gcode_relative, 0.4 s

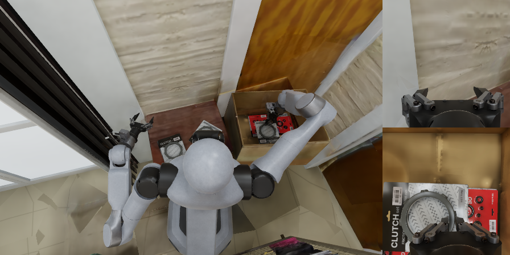R 475 -435 -52, 0 9 -100, 99 12 1, 13. L 415 324 155, 92 -27 -29, -27 -96 3, 90. Camera -176 34 1165, 45 2 -89, 2 -100 -2

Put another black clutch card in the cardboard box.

T1 G91 G1 X-30.9 Y-2.8 Z-47.0 A0.0 B0.0 C0.0 S0.0
